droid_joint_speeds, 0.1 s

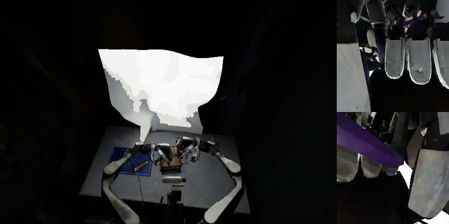R joints -32 -75 100 -52 74 79, 381 -74 286, -61 47 64, -58 -82 4, 23, tips 43 97 69, 47 47 75, 26 76 6, 41 75 -7, 54 72 -21. L joints 25 -79 96 74 -66 -94, 341 -6 262, -60 -45 66, 37 -89 -27, 12, tips 45 -90 66, 44 -51 67, 25 -71 7, 30 -78 -18, 50 -69 -22. Camera -42 23 1209, 64 -3 -77, -3 -100 1

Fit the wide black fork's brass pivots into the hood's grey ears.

[0.00, 0.00, 0.00, 0.00, 0.01, 0.00, 1.00, 0.000, 0.000, 0.000, 0.000, 0.000, 0.000, 0.000, 0.000, 0.000, 0.000, 0.000, 0.000, 0.000, 0.000, 0.000, 0.01, -0.06, 0.12, -0.04, -0.05, 0.00, 0.80, 0.000, 0.000, 0.000, 0.001, 0.010, 0.004, 0.000, 0.000, 0.000, 0.000, 0.000, 0.000, 0.000, 0.000, 0.000]
